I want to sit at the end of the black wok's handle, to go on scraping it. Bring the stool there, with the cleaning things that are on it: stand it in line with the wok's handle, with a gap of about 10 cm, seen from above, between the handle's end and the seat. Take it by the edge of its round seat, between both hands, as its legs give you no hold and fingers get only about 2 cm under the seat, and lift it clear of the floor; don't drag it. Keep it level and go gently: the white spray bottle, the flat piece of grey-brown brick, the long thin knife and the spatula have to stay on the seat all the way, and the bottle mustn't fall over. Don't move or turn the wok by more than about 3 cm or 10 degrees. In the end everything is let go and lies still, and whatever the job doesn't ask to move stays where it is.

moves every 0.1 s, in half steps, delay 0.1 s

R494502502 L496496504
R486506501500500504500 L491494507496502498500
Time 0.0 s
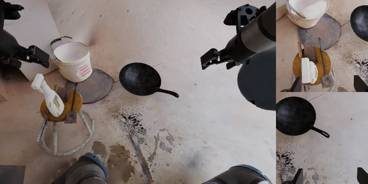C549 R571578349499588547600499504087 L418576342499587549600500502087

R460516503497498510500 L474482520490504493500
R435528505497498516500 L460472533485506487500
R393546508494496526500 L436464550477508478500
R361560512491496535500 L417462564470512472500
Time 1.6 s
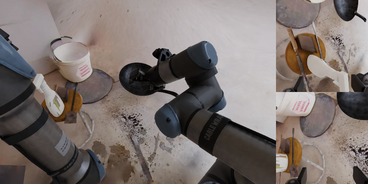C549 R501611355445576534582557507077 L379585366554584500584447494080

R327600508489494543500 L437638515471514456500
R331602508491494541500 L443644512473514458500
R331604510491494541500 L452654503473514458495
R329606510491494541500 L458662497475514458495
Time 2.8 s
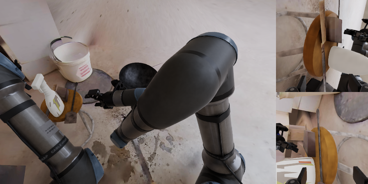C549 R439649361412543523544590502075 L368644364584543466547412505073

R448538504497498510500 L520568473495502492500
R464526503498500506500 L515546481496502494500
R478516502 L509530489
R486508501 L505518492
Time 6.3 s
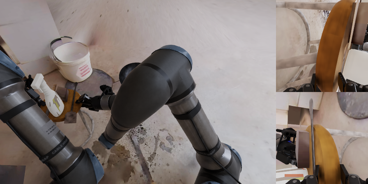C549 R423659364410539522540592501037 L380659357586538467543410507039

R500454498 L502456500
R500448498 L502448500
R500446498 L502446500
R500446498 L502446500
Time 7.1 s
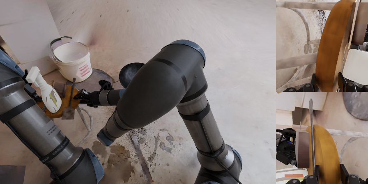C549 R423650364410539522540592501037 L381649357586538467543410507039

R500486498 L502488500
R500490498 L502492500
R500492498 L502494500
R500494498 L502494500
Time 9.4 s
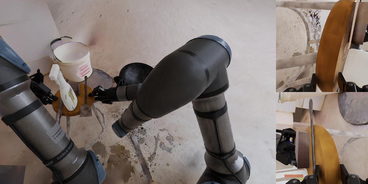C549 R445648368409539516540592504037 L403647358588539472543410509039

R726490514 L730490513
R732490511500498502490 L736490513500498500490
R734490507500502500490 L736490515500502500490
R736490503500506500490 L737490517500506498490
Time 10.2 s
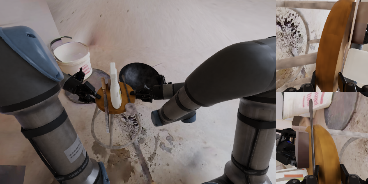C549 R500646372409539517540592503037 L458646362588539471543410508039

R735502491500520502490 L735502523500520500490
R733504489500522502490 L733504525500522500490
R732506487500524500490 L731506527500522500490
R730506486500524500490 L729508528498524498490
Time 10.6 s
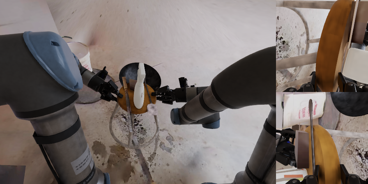C549 R529647371411538524540592500038 L486646364585539464544410505039

R728508486500524500490 L729510528498524498490
R724508486500526500490 L726510530498524498490
R723508488500526502490 L726510532500524500490
R721508490502526502490 L726512532500524500490
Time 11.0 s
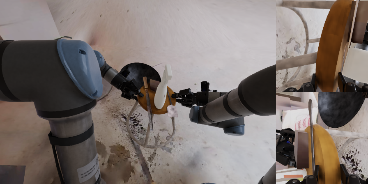C549 R553648370414539532540592496038 L510647367581539456544410501039

R721508490502524502490 L726512532500524500490
R721506492502524500490 L728512532500524500490
R723506494502522500490 L730512533500522498490
R721506498500522500490 L730510533500520498490
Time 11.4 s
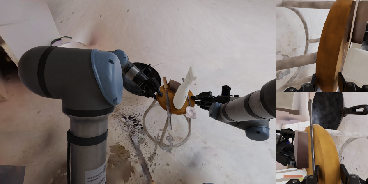C549 R583650370418538542539592492038 L540649372575539447544410496039

R721506500500520500490 L730512533500518498490
R714506503500518502490 L724510532500516500490
R706504507500514502490 L716508532500514500490
R690504510500510502490 L698508528498510500490
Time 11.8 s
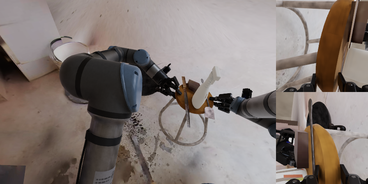C549 R606651370421539548538592489038 L564650376571539442543410493039

R674502510502508500490 L683506525498508500490
R648504511 L655508519
R626506511 L633512516
R596512509 L603516511
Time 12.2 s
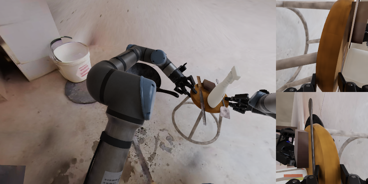C549 R631652372424538552537592487038 L589651380568539438543410491039

R574518507 L580520508
R548522505 L556526506
R530524504 L536528503
R516526503 L524528502
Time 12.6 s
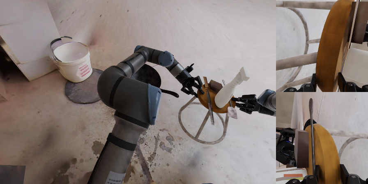C549 R641654373424538553538592487038 L599653381568539438543410491039

R508526501 L514528501
R504522500 L510526501
R500520500 L508524499
R500514500 L506518498
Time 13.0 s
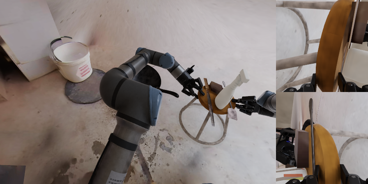C549 R643657373424538553538592487038 L600656381568539438543410491039

R500512500 L506516498
R498508500 L506512498
R498506500 L504510498
R498506498 L504508496
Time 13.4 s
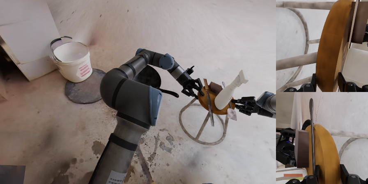C549 R643658373424538553538592488038 L600658382568539438543410491039

R500500500 L500500500
hold
L500490500
L500490500
L500490502
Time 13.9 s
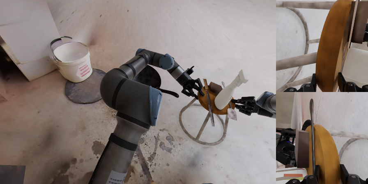C549 R643658373424538553537592488038 L600658381568539438543410491039

L502492502
L502492502
L502494504
L502494504
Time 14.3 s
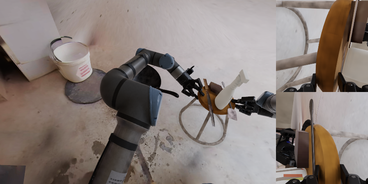C549 R643658373424538553537592488038 L600657381568539438543410491039

L502494502
L502496502
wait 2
L502500502
L502502502
L502504502
L502506502
R498504500 L500510500
R498506500 L500512500
R498506500500500500537 L500512500500500500535
R498508500500500500537 L500514498500500500535
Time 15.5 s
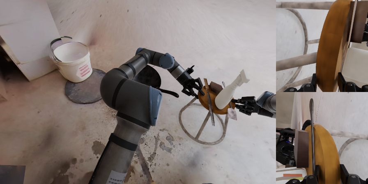C549 R643658374424538553537592488038 L600657382568539438543410491038

R498508498500500500537 L500514498500500500535
R498508498500500500537 L498514498500500500535
R502502494500500500533 L494510500500500502535
R509498493500500500518 L490506503500500502521
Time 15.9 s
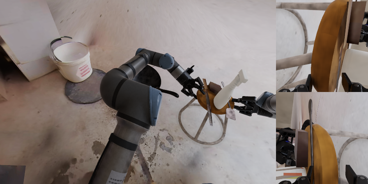C549 R643659373424538553538592488063 L601657382569539438542410490060

R517492487 L481500511498500502506
R525486484 L475494516
R532478480 L468486524
R536470479 L466482526
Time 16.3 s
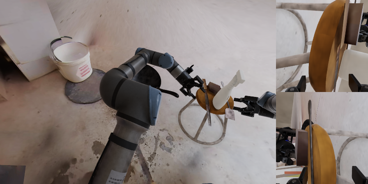C549 R644659372424538553538592488074 L600657383569539438542410491073

R536462477 L466478526
R536456477 L466474526
R530456480 L470474522
R525460484 L475478518
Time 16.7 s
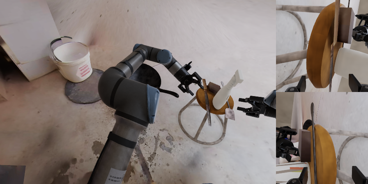C549 R648656370424538552537592487074 L597653386569538438542410491074

R517470489 L481488513
R513478493 L485498507
R506486496 L490504503
R504490498 L492508501
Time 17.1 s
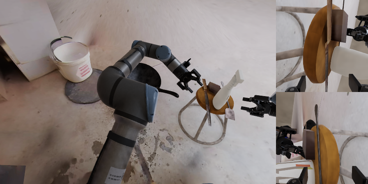C549 R650652368424538552537592487074 L594649388569538438542410491074

R504492500 L494510500
R504494500 L494512500
R502496500 L494512500
L496510500
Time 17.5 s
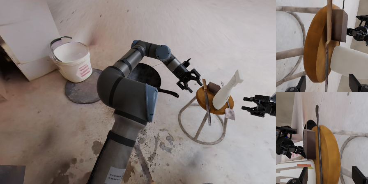C549 R651651368424538552537592488074 L594649388569539438542410491074

L496508500
L498504500
hold
hold
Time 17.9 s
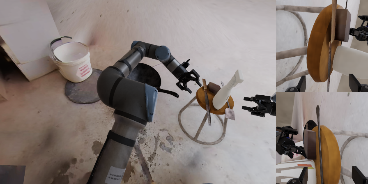C549 R651651368424538553538592488074 L593650388568539438543410491074

hold
hold
hold
hold
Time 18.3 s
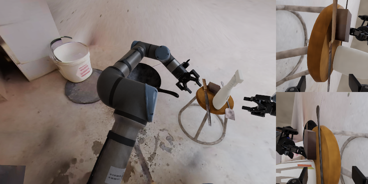C549 R651650368424538553538592488074 L593650388568539438543410491074

hold
hold
hold
hold
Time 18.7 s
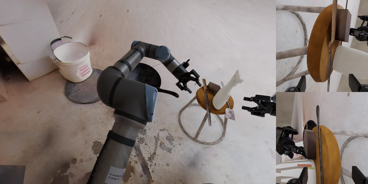C549 R651651368424538553538592488074 L593650388568538438543410491074

hold
hold
hold
hold
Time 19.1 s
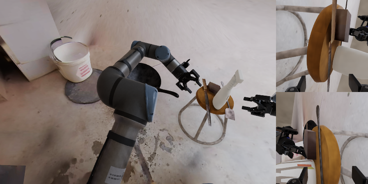C549 R651651368424538553538592488074 L593650388568538438543410491074

done
